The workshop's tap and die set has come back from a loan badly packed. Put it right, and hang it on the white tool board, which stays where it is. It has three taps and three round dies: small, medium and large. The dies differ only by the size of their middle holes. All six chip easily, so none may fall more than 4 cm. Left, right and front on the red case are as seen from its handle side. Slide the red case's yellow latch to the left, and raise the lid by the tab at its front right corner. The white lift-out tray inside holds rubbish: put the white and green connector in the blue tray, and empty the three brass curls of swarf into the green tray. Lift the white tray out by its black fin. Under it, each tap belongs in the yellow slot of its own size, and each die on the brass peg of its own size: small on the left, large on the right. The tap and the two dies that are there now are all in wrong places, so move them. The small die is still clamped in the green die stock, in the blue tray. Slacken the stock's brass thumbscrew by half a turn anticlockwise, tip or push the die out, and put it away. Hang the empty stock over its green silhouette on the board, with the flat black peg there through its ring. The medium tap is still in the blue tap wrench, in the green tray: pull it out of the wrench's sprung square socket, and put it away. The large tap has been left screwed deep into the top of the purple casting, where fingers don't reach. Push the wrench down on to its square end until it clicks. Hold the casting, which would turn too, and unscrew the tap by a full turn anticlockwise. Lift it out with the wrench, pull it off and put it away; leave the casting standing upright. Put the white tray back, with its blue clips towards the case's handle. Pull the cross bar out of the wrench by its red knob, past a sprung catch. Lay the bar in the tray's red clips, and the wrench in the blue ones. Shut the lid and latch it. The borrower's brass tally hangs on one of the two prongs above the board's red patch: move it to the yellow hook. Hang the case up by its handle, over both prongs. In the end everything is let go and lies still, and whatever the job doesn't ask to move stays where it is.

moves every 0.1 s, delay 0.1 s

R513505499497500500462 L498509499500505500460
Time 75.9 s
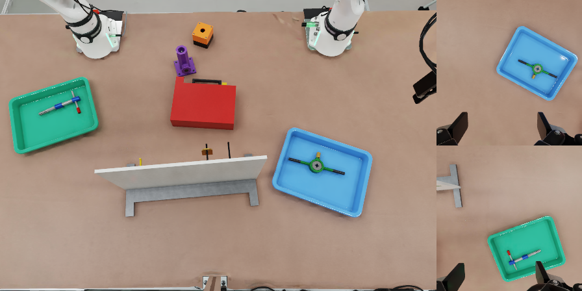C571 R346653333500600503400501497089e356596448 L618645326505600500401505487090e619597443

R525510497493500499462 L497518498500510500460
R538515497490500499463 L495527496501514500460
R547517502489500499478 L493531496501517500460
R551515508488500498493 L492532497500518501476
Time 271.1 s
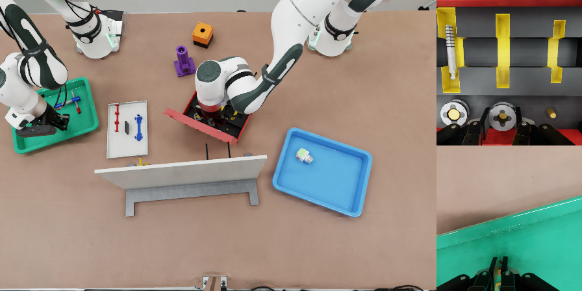C571 R337760358500600500401500490010e349602428 L488760363500600500590500457036e578629409

L500498501
L501498501
L501498501
L501498501
L501500501
L501502500
L501504500
L500506500
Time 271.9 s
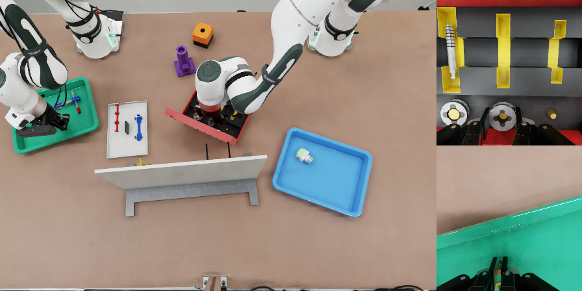C571 R337760358500600500401500490010e349602428 L488760363500600500590500457036e578629409

L500505500
L500505500
L500504500500501499515
L500504500501500499515
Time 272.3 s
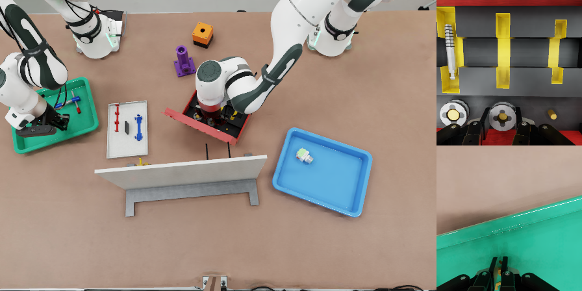C571 R337760358500600500401500490010e349602428 L488761363500600499590500457036e578629409

L500504500501500500515
L500504500501500500510
L501502498
L500501498
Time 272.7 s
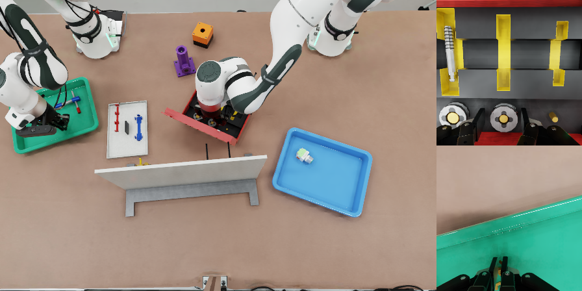C571 R337760358500600500401500490010e349602428 L488762364500600500590500457051e578630409

L500499497
L500499497
L500499497
L499499497
L499499498
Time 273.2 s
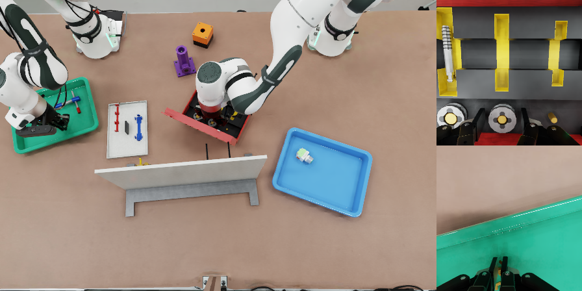C571 R337760358500600500401500490010e349602428 L489762363500600500590500457051e578630409

hold
L498500501
L498491502
L499482502
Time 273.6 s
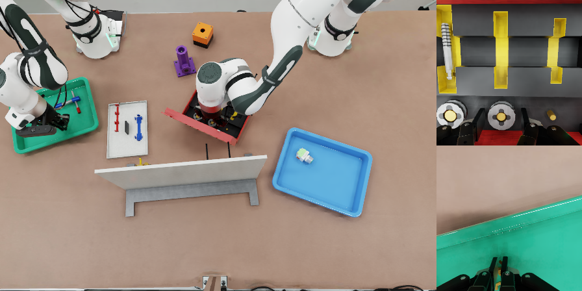C571 R337760358500600500401500490010e349602428 L488761363499600500590501457051e578630409

L500470501
L504461501
L505451516499500497476
L505444532499500497476
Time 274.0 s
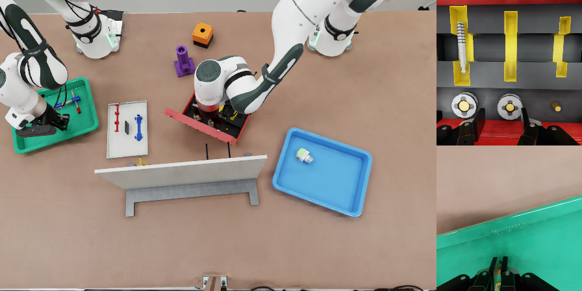C571 R337760358500600500401500490010e349602428 L485755363497600501590503457050e579628410

L505451546499501496477
L509462553498500496495
L513474555498499495500
L517484541498498496500
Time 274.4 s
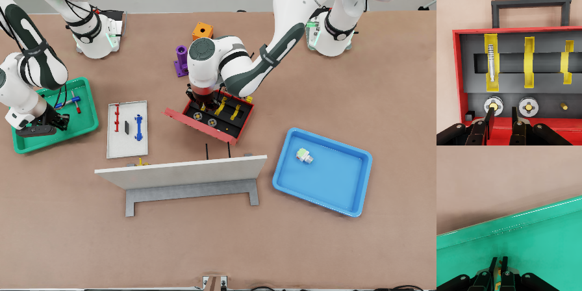C571 R337760358500600500401500490010e349602428 L480743376496600502589504455027e581621415

L518499535498498496500
L517510529498497496500
L515516528498497497500
L512516525497497498500
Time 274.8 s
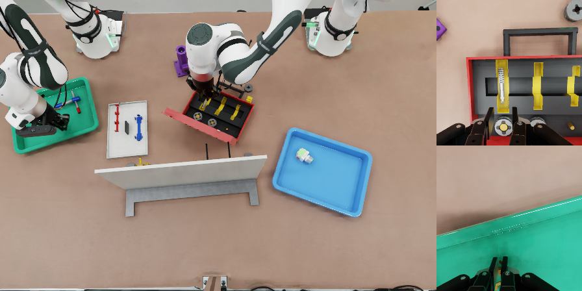C571 R337760358500600500401500490010e349602428 L482744386499600503589502455027e581619419

L510511517496498499500
L509511507496498499500
L508511499496498498500
L508512495496498498500
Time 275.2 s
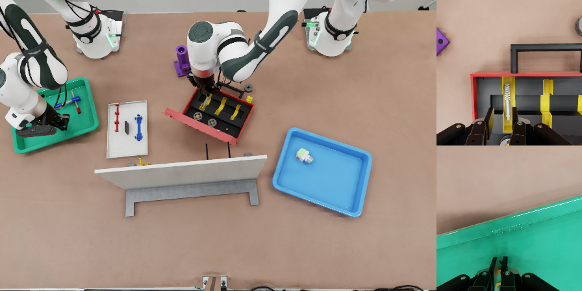C571 R337760358500600500401500490010e349602428 L482748390499600504590503456027e580619420

L506513495496498498500
L504514496496499499500
L502514496495499499500
L502513496495499499500
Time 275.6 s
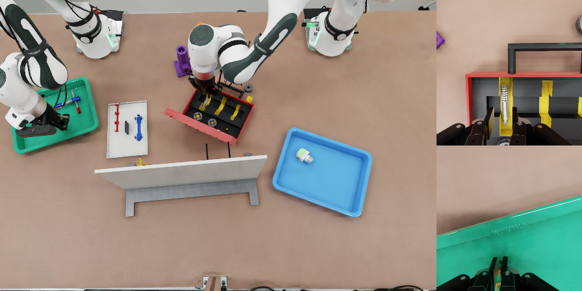C571 R337760358500600500401500490010e349602428 L482751390499600504590503456027e579620419

L502512496496499499500
L502509496496499498500
L503506495496499498500
L502503495496499499500
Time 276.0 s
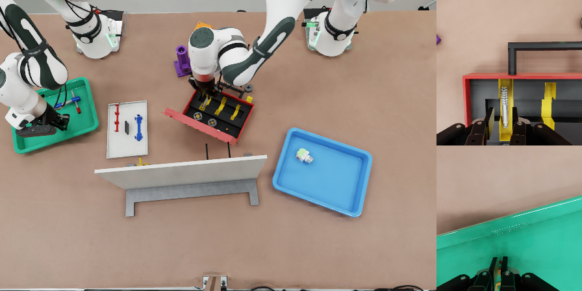C571 R337760358500600500401500490010e349602428 L482754390499600504590503456027e578621418

L502502495496499499500
L502502495496499499500
L502502495496499499500
L502501496496499499500
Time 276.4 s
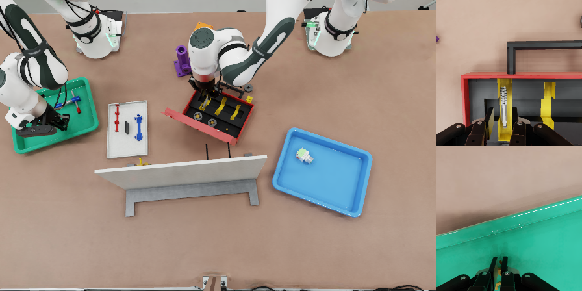C571 R337760358500600500401500490010e349602428 L483754389499600502590502456027e578621418

L501501498
hold
hold
L502499499
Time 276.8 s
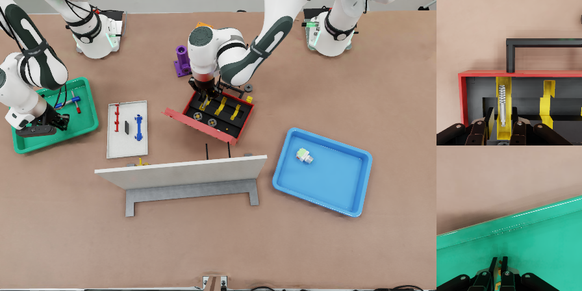C571 R337760358500600500401500490010e349602428 L482754389500600500590500457027e577621419

L502499499
L502499500
L501498500
L501498501
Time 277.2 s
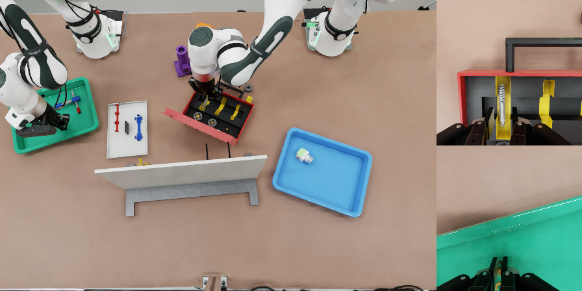C571 R337760358500600500401500490010e349602428 L482754389500600499590500457027e577621419

L501498501
L501498501
L501498501
L501498501
L501498501
L501498501
L501498501
L501498501
L501499501
L502499501
L502499500
L502500500
L502500501
L502500501
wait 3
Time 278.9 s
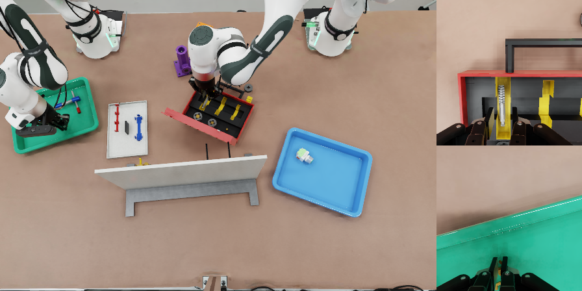C571 R337760358500600500401500490010e349602428 L483754389500600499590500456027e578621419

hold
L499507500
L498512501
L496515501501500500500
L495518500
L494519499
L493521498
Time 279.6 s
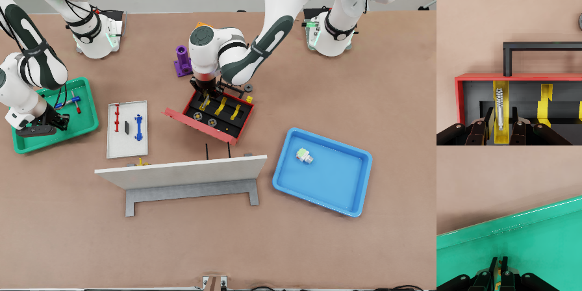C571 R337760358500600500401500490010e349602428 L484755390501600500590499456027e577621419

L492520498
L492519497
L492518497
L492517497
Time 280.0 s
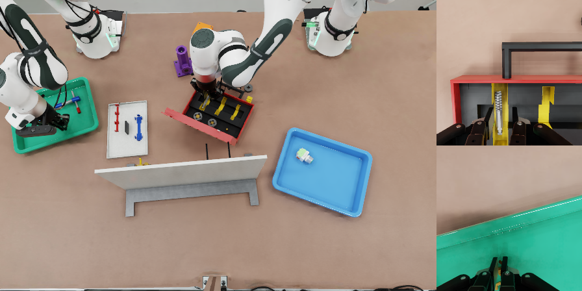C571 R337760358500600500401500490010e349602428 L484758390501600500590500456027e577622418

L491518497
L491516498
L491515498
L491513498
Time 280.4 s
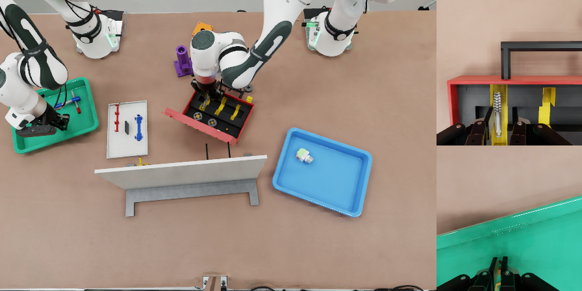C571 R337760358500600500401500490010e349602428 L484759390500600500590500456027e577623418

L491512497
L491512497
L491511498
L491508498
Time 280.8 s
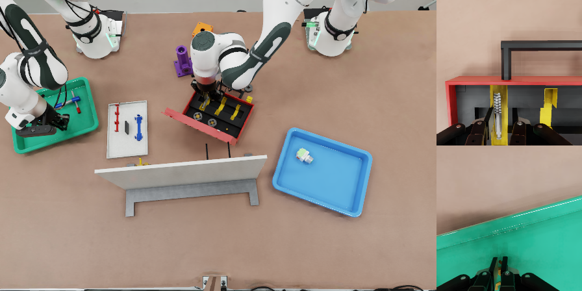C571 R337760358500600500401500490010e349602428 L484761390500600500590500456027e576624417

L493505498
L496501497
L499498498
L501499499
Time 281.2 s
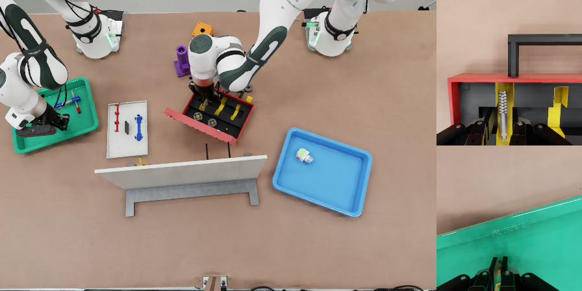C571 R337760358500600500401500490010e349602428 L481762389499600500590501457027e574626417

L502498500
L502498501
L502498501
L502499501
L502499501
L502499501
L502499501
L502499501
L502499501
L502498501
L502498501
L502498501
L502498501
L502498501
L502498500500500500473
L502498500500500500473
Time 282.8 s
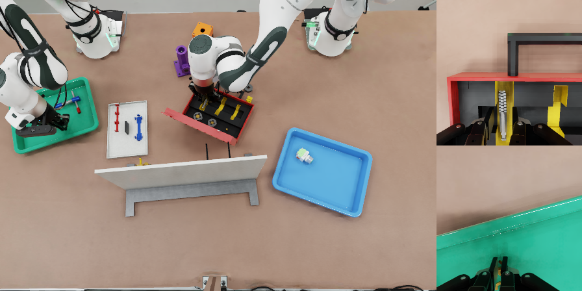C571 R337760358500600500401500490010e349602428 L482763389500600500590500457027e574626417

L501498500500500500474
L501499500500500500491
L500499500500500500491
L500499500500500500491
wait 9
L501496501
L501492501
L501488501
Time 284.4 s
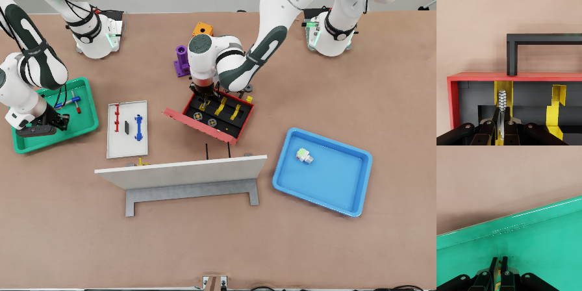C571 R337760358500600500401500490010e349602428 L482762389500600500590500456010e574625417

L502485501
L502484501
L503485501
L504480501
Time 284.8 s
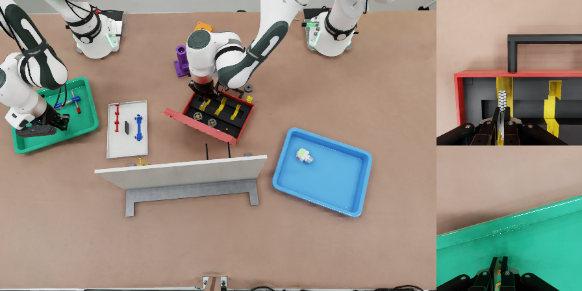C571 R337760358500600500401500490010e349602428 L481757389501600499590499456010e576623418

L505475502
L518468495500500502491
L531462488499500502491
L547459479497500503491
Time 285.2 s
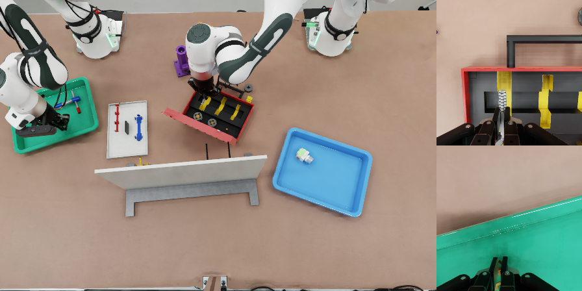C571 R337760358500600500401500490010e349602428 L483749387500600498590499456010e580618421

L558458474495500504491
L558470474493500505491
L554483477492500506491
L548494481491500507491
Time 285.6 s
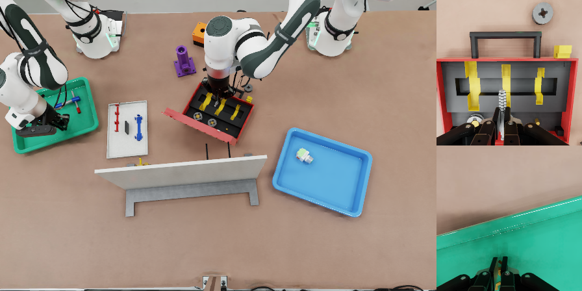C571 R337760358500600500401500490010e349602428 L499739377498600491590498457010e590609426

L537511486491500507491
L527521488491501507491
L518526491492501506491
L508520496495500505491
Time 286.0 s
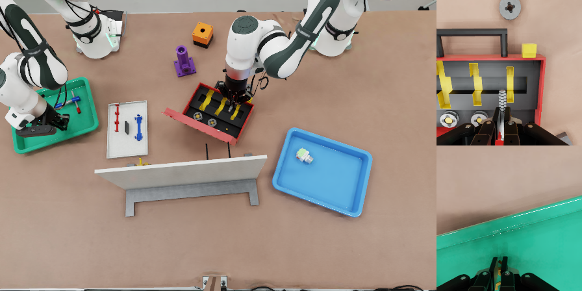C571 R337760358500600500401500490010e349602428 L510743372494598482590498456010e595605430

L501518498496499505491
L495517500497500504491
L493518500498500504491
L491516500500500504491
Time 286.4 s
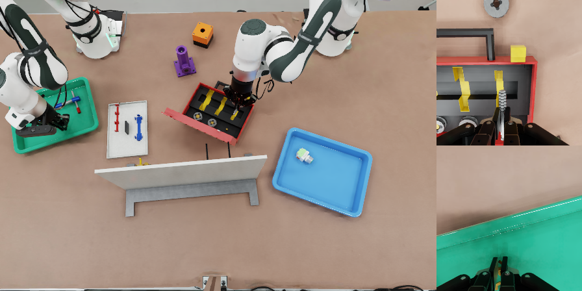C571 R337760358500600500401500490010e349602428 L513746372493597478590497456010e595606429

L491517500500500504491
L491517499501500504491
L491518500501499503491
L491519501501499503491
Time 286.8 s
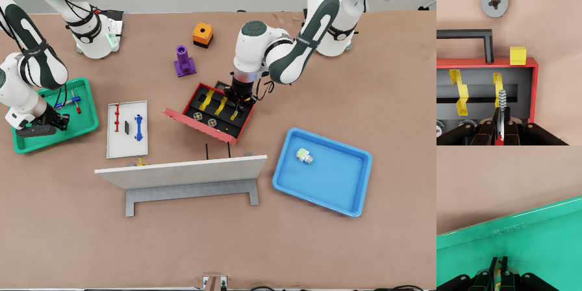C571 R337760358500600500401500490010e349602428 L514749372492597478590497456010e594607428

L490519500500500503491
L489516500500500503491
L489513499501500504491
L489511499501500504491
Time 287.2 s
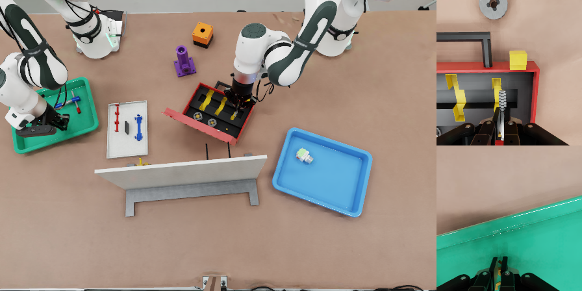C571 R337760358500600500401500490010e349602428 L514751373493597478590497456010e593607427

L489509498501500504491
L490509498500500503491
L490509498500500503491
L491508498
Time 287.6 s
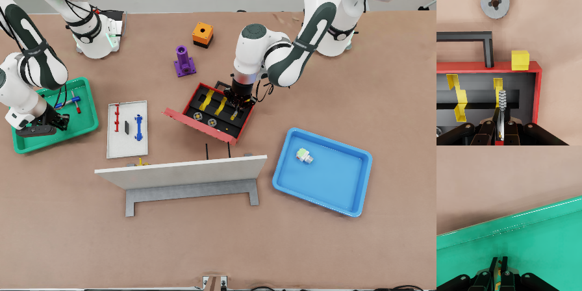C571 R337760358500600500401500490009e349602428 L513752373491597478590498456010e592608426

L492506498
L494503498
L496500497
L498498498
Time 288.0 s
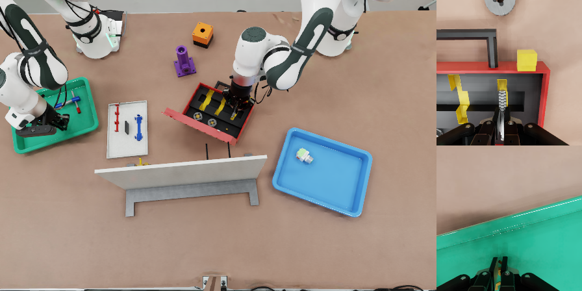C571 R337760358500600500401500490009e349602428 L511754373489597479590500456010e591609425

L500498499
L501498500
L502499501
L502499501
L502499501
L502499501
L502499500
L503499500
L502499501
L502499501
L502499501
L502499501
L502499501
L502499501
L502499501
L502501501
L501503500
L501505500
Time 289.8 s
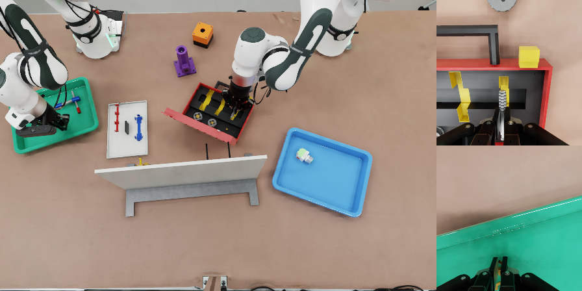C571 R337760358500600500401500490009e349602428 L511754372489597478590500456010e591610425

L500507500
L500509501
L499510502
L499511504502499500491
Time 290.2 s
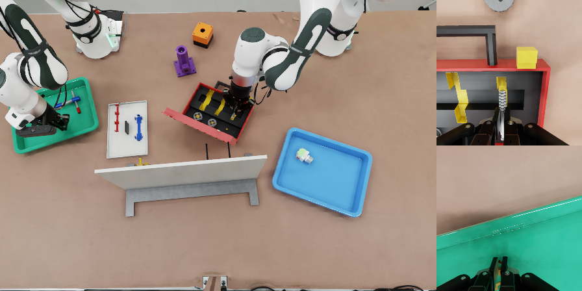C571 R337760358500600500401500490009e349602428 L512754372490597477590499456010e590610425

L499511506
L500512506
L500512507503500500491
L499511507503500500491
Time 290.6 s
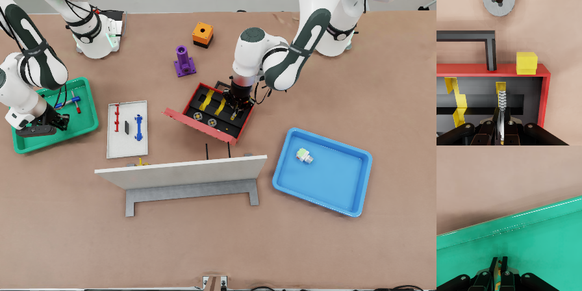C571 R337760358500600500401500490009e349602428 L512756373491597478590499457010e590610425

L499511506504500500491
L498510505506500499491
L497510504508500498491
L496510503509501497491
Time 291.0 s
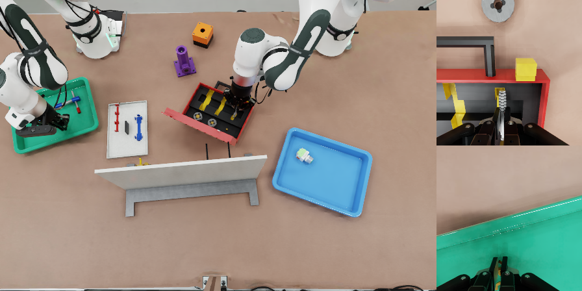C571 R337760358500600500401500490009e349602428 L513757375493598480590498457010e590610424

L495510501510501497491
L494511500510501497491
L492511499511501498491
L491511499511500498491
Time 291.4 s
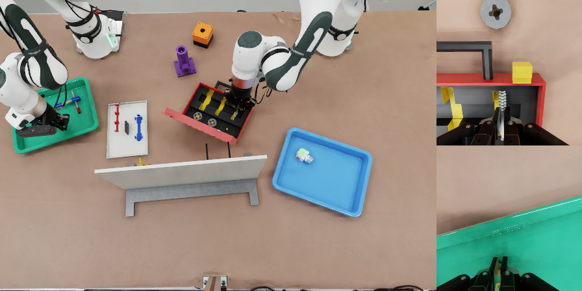C571 R337760358500600500401500490009e349602428 L514757375497599486590497457010e591611423

L491511499511500498491
L490511499512501498491
L490511499512501498491
L490511500510501500491
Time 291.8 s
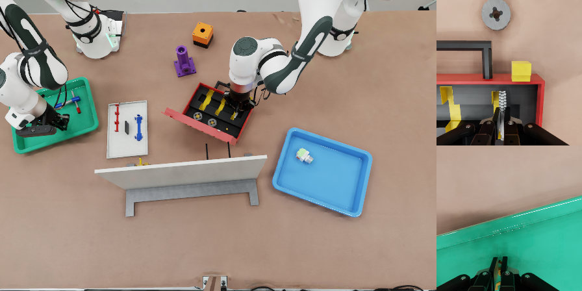C571 R337760358500600500401500490009e349602428 L515758375501600493590496457010e591612420

L490510500508500501491
L490510501506500502491
L490509501506501502491
L490509501505501502491
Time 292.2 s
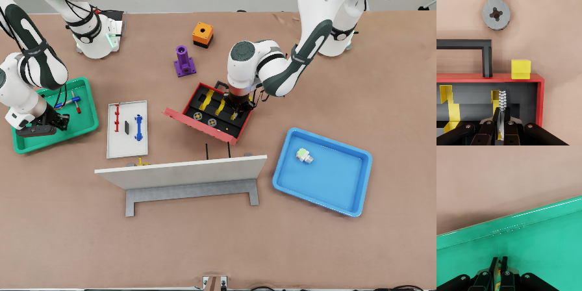C571 R337760358500600500401500490009e349602428 L514758375502600496590496457010e591613418

L491509501505500502491
L492509501503500502491
L493509502503500502491
L494509502
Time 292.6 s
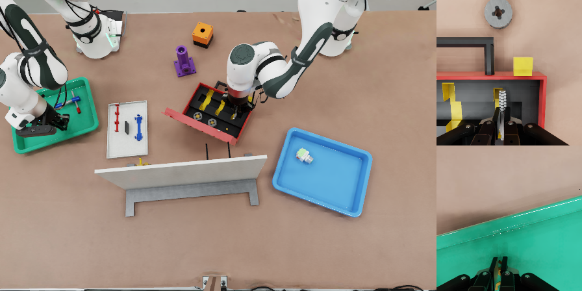C571 R337760358500600500401500490009e349602428 L513758374501600498590498457010e591614417

L495509502
L496508503
L496508503
L496505502500500502491
L496501502498500503491
L496498502496500504491
L497495502494500505491
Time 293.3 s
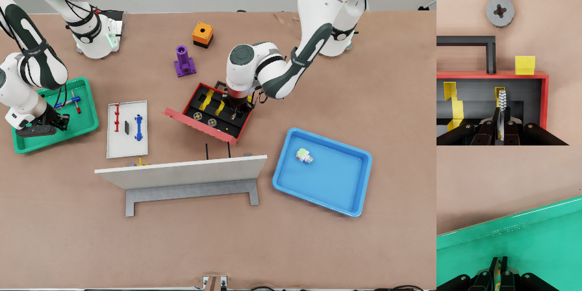C571 R337760358500600500401500490009e349602428 L512758374500600498590499457010e591614417

L499491502492500505491
L502487501490500504491
L504484499489500504491
L504482497487500505491
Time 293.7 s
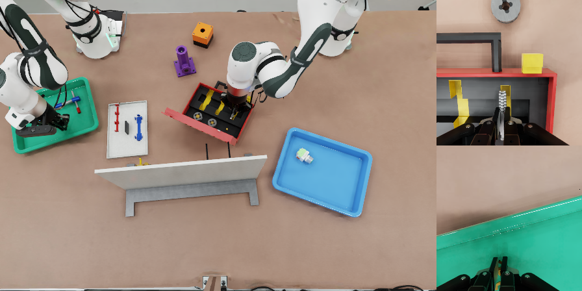C571 R337760358500600500401500490009e349602428 L510758374496600492590501456010e591613418

L503481496486500506491
L503482495486499506491
L504483498489499504491
L505484500492499503491
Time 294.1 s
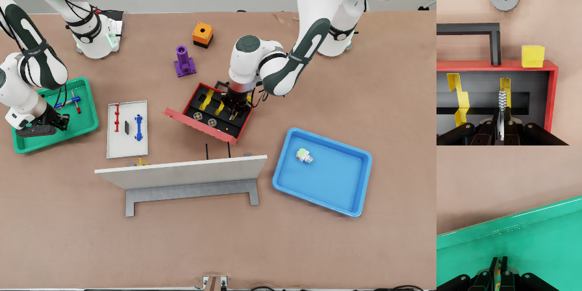C571 R337760358500600500401500490009e349602428 L510757372492598483590500456010e590612420

L505485502495500502491
L506486502496500502491
L507486502496500502491
L507487502497500502491
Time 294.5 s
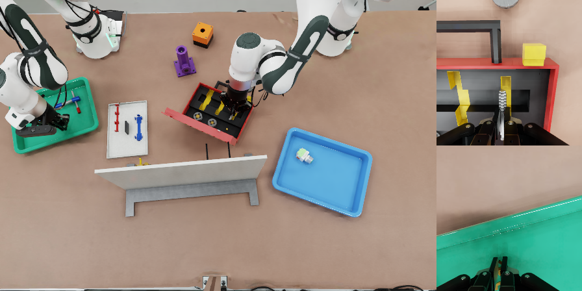C571 R337760358500600500401500490009e349602428 L509756372491598481590500456010e590611422

L506488503497500501491
L504489502
L502492501
L500497500
